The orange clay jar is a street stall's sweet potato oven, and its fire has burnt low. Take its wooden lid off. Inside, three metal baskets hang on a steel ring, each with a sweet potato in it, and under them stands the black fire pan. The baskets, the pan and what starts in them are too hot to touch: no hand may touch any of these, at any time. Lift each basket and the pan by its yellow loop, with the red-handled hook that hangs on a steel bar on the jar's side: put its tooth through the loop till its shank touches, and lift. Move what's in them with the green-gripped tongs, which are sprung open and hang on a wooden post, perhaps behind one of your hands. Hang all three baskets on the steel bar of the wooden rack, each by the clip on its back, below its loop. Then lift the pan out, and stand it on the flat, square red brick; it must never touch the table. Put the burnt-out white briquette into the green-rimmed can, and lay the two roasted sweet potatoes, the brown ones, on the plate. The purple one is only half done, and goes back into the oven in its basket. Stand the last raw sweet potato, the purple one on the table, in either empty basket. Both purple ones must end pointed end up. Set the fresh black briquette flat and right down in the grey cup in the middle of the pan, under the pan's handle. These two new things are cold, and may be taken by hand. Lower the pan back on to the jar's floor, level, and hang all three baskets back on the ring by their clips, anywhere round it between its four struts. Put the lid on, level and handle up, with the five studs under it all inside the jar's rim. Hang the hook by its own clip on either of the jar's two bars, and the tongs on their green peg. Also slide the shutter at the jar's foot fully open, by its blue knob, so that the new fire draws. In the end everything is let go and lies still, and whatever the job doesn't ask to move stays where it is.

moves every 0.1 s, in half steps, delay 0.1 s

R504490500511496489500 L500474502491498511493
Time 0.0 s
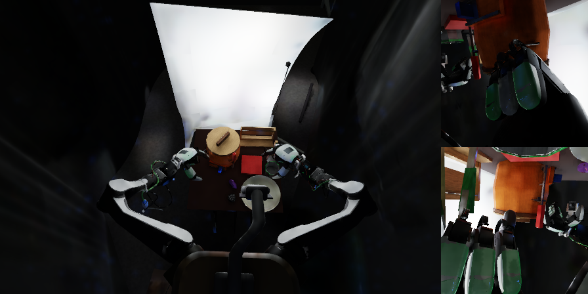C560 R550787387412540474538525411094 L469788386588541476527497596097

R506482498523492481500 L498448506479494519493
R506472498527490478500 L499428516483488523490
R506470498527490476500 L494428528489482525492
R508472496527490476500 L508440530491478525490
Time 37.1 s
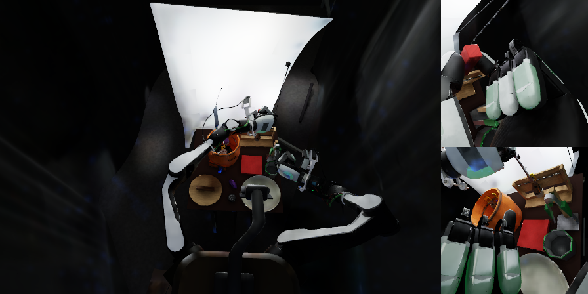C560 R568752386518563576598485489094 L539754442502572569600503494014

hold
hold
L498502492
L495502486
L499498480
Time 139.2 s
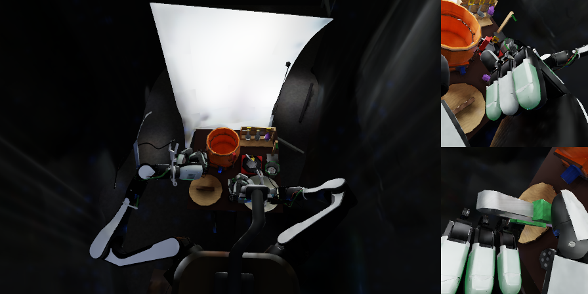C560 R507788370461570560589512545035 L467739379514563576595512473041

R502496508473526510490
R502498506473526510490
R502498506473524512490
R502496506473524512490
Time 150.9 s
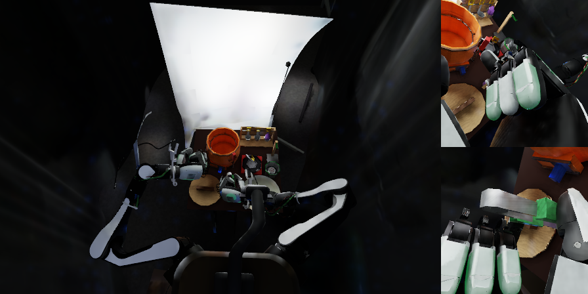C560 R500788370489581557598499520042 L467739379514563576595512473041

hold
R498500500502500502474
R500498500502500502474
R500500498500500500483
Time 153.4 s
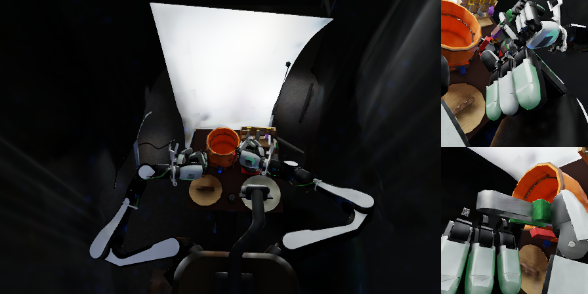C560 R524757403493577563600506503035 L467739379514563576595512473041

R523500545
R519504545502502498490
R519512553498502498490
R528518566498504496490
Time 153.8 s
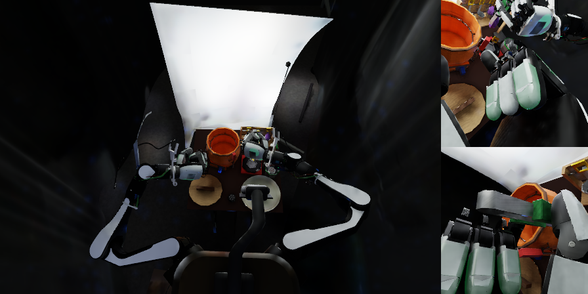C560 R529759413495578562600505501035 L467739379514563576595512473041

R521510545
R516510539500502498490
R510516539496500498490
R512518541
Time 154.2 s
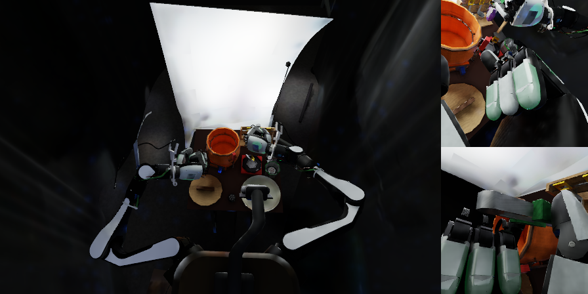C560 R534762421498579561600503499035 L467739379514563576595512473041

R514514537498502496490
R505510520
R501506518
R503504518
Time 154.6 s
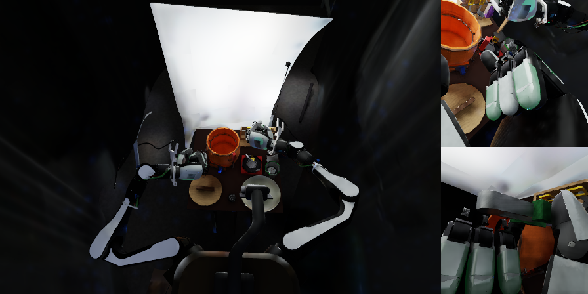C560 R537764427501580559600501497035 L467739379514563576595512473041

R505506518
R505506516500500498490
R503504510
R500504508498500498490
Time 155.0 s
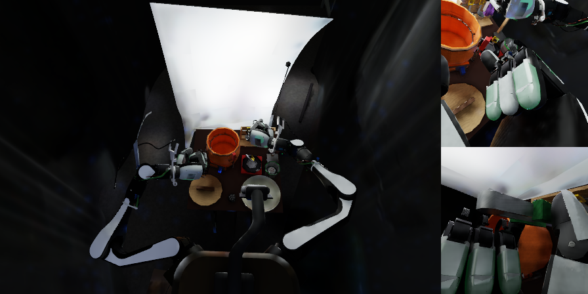C560 R538765429502580559600500497035 L467739379514563576595512473041

R501504510
R501500510
R500498508
R500500504
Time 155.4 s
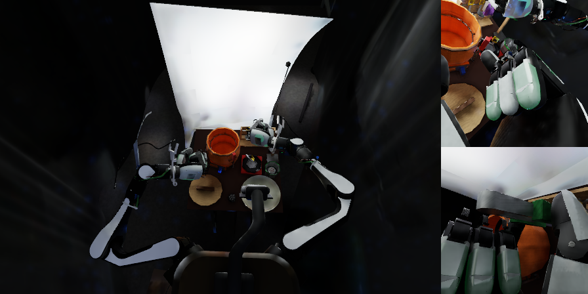C560 R539766431502581559600500497035 L467739379514563576595512473041

R500500504
R500500504
hold
hold
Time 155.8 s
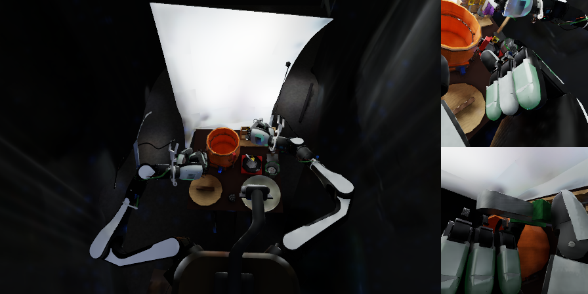C560 R539766431502581559600500497035 L467739379514563576595512473041

hold
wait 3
R500508506504504500490
R501516512506506502490
R501524510502506502490
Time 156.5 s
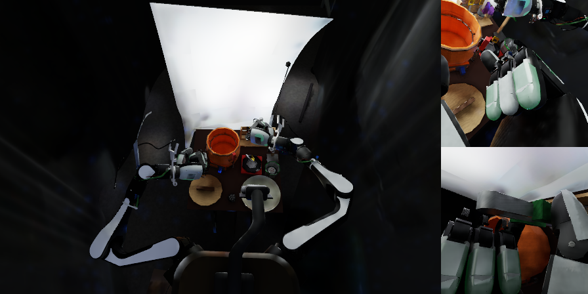C560 R539767433502579561600501496035 L467739379514563576595512473041

R498526506502502502490
R498522504
R498522502
R496514500
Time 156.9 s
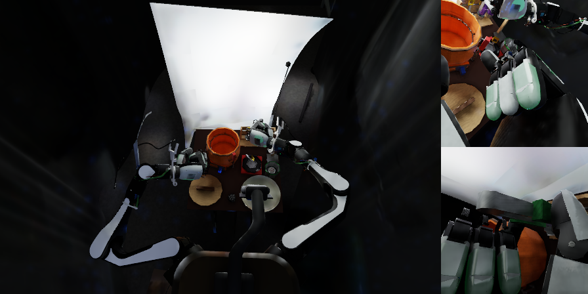C560 R539771434503578562600501494035 L467739379514563576595512473041

R496512500
R498512500
R500514502
R500514502
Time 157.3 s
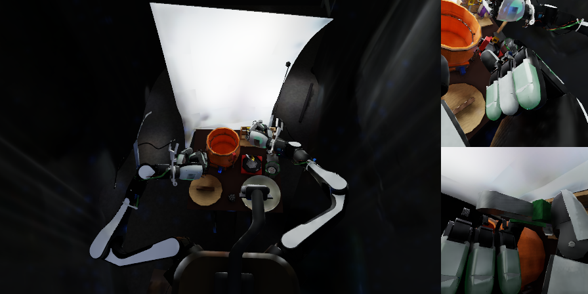C560 R539773434503578562600501494035 L467739379514563576595512473041

R498508500
hold
hold
hold
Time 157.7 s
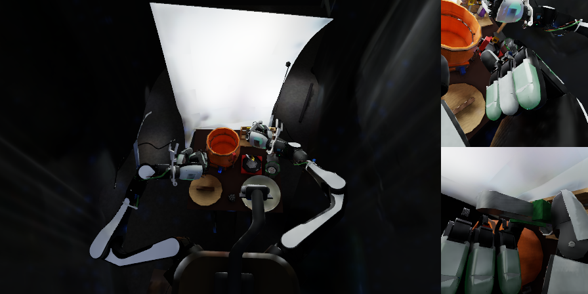C560 R539775434503578562600501494035 L467739379514563576595512473041

R500498500500500500519
R500500500500500500519
R500500500500500500513
R500500500500500500508
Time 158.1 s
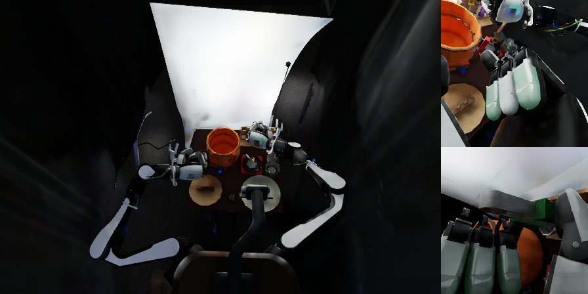C560 R539774434503578562600501494043 L467739379514563576595512473041

R500500500500500500506
hold
hold
hold
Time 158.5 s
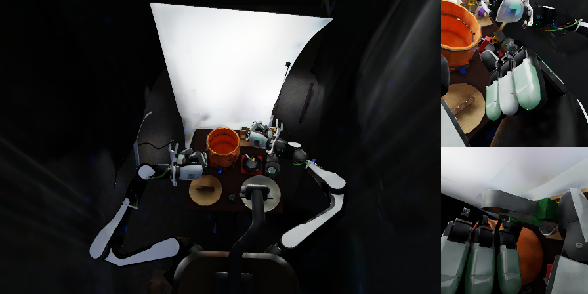C560 R539774434503578562600501494045 L467739379514563576595512473041

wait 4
R502478496
R502458492
R501442476
R506438464
R497458444500500500500
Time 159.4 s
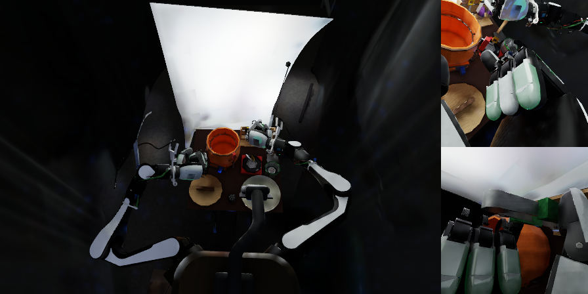C560 R537767430502579561600502495045 L467739379514563576595512473041

R488474435502496500500
R482488431500494498500
R480496429498492500500
R478498429500492500500
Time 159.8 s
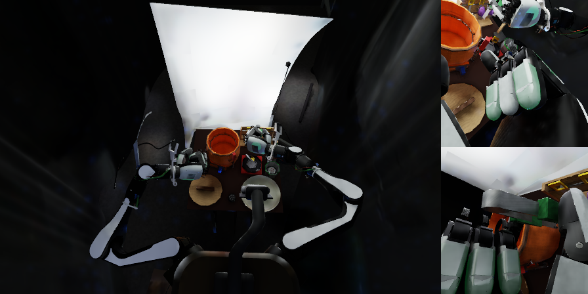C560 R532763417499578562600502500045 L467739379514563576595512473041

R478500429498492500500
R485500451
R485500451500496500500
R481500443500496500500
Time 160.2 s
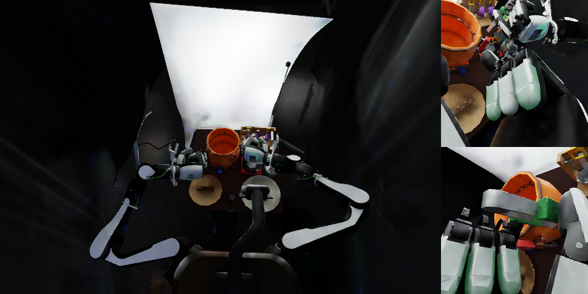C560 R528763406496578563600502505045 L467739379514563576595512473041

R476504429498492500500
R481502447498494500500
R483504449498494500500
R479504441500494500500
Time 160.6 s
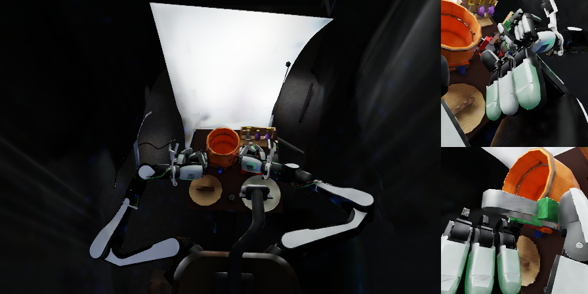C560 R523763396493578562600502510045 L467739379514563576595512473041

R472506430498492502500
R479506447496494502500
R479512451496494500500
R477518445498492498500
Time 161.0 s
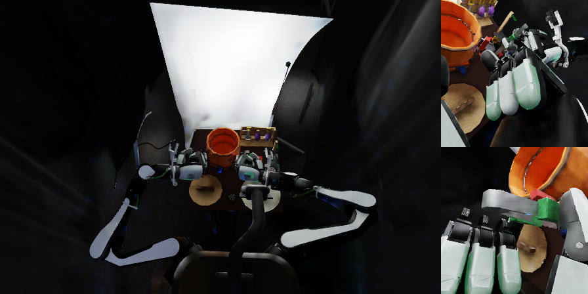C560 R518764385489578562599503514045 L467739379514563576595512473041

R470526432496490498500
R477518451496492500500
R475526453494492500500
R473532451496492498500
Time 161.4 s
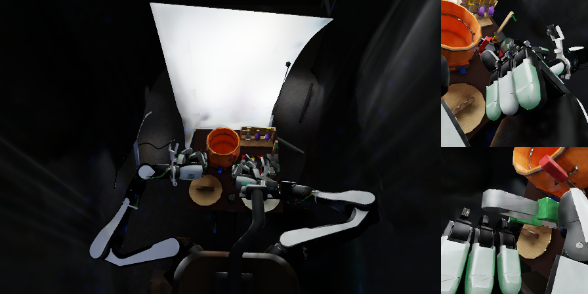C560 R514767376487578561598501519045 L467739379514563576595512473041

R466544438492488498500
R471532452494490500500
R473534455494492500500
R473536457496492500500
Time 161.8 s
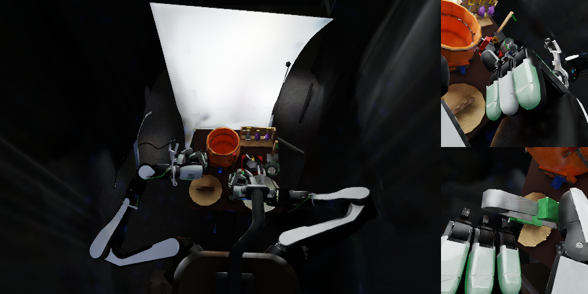C560 R510773367485579559597500525045 L467739379514563576595512473041

R475540455494492498500
R476534459494494500500
R480526467496494500500
R484522471494496500500
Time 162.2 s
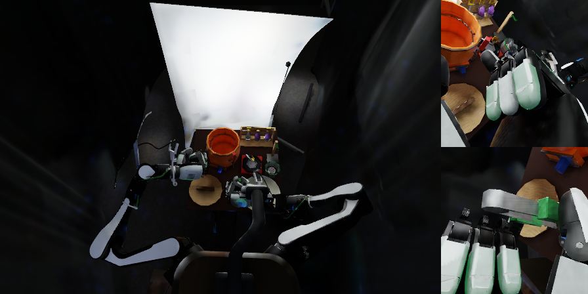C560 R506780361484580557596499528045 L467739379514563576595512473041

R487516477
R489512483498496500500
R491510486
R493508488
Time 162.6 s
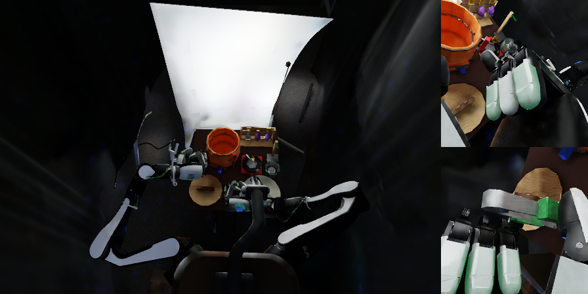C560 R504782357483581556595500530046 L467739379514563576595512473041

R493510488
R493508490
R495506490
R496504492
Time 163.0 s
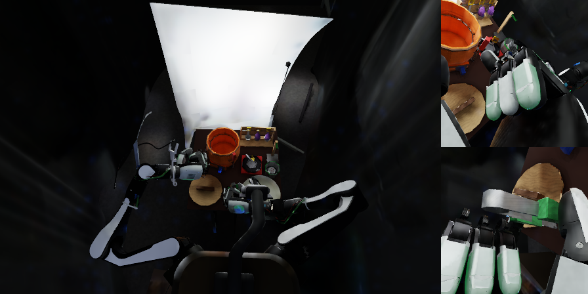C560 R504784356483581556595499530046 L467739379514563576595512473041

R496504492498498500500
R496502494
R498502496
hold
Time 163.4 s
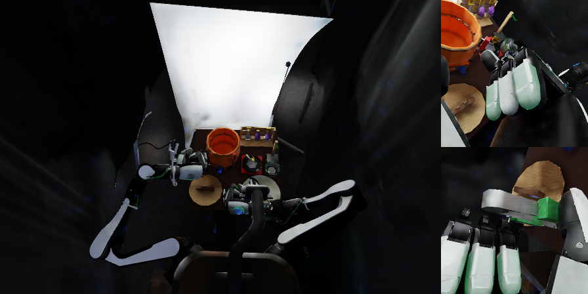C560 R503784355482581556595500531046 L467739379514563576595512473041

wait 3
R498510502500498500500
R498520502502496500500
R498522504
R498520502
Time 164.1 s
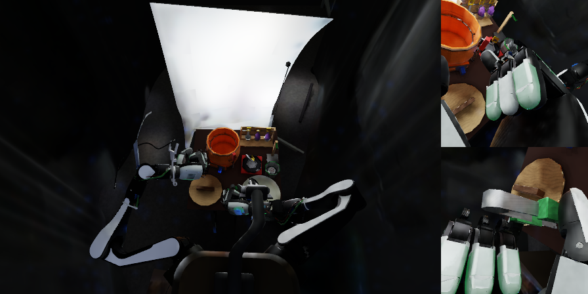C560 R503787355482581555595499532046 L467739379514563576595512473041

R496514500
R498514500
R498512500
R500512500
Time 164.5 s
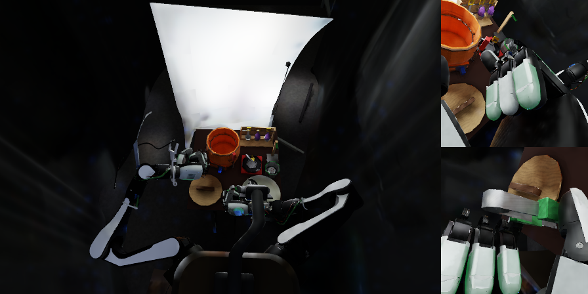C560 R503790355481581556594499533046 L467739379514563576595512473041

R498510500
R500510500
R500504500
hold
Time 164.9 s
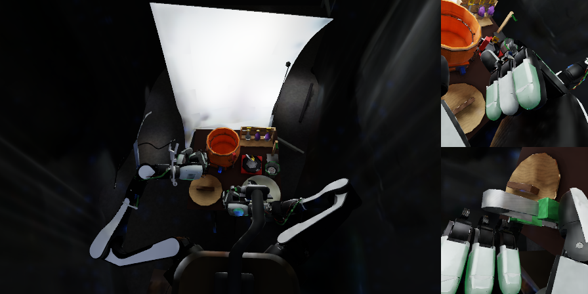C560 R503791355481581556594499533046 L467739379514563576595512473041

R498500500500500500471
R500500500500500500471
R500500500500500500481
R500500500500500500482
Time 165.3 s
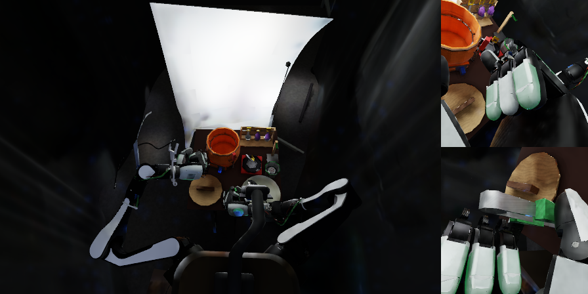C560 R503791355481581555594499533040 L467739379514563576595512473041

R500500502500500500482
R500500502500500500482
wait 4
R506472506
R511444509502502500490
R532428536508508502490
R552428559508512504490
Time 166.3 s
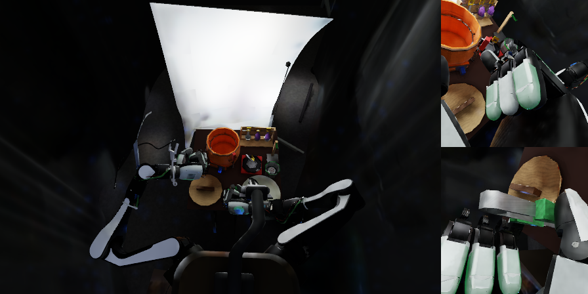C560 R504784357481582555595501532039 L467739379514563576595512473041

R564454570508514502490
R564472572510512497490
R558486567506512498490
R554490565504510500490
